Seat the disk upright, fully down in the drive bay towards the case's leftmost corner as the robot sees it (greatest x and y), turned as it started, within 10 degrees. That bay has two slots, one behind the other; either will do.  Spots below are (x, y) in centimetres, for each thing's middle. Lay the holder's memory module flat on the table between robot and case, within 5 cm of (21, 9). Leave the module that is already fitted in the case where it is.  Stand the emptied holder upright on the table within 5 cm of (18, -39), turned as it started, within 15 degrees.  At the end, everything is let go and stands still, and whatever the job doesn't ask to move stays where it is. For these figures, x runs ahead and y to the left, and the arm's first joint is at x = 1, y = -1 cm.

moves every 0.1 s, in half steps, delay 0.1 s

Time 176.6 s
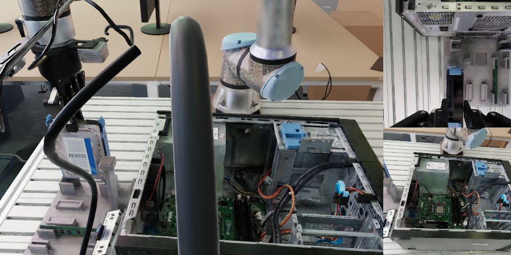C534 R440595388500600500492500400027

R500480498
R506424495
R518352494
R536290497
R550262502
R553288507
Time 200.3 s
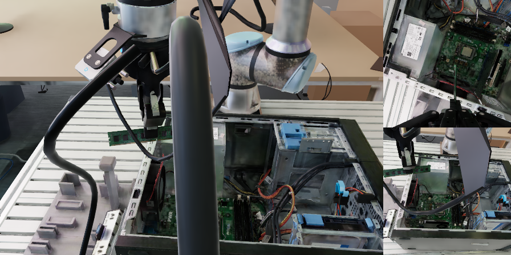C534 R482581361495600506523507403003

R756478653521408516497
R710486634517422515497
R720494676520408518497
R654500637515430513497
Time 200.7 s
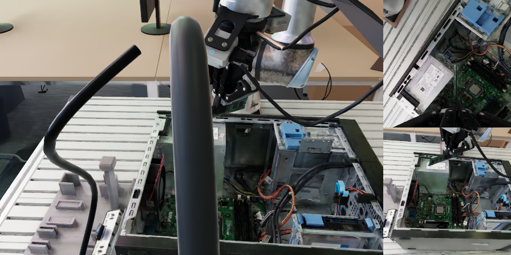C534 R514577377485598511556517419003

R659508673517418517497
R650520702520406520497
R615520669517424517497
R602530684518416519497
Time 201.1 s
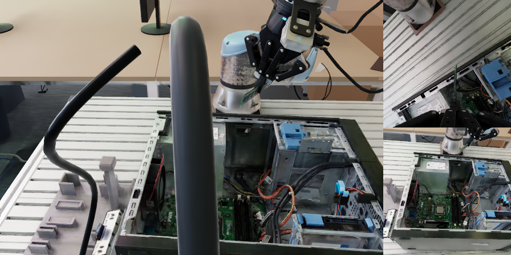C534 R534577397475596510578527444003

R580540684518416521497
R564546681516416521497
R544546661514424519497
R527540624511440515497
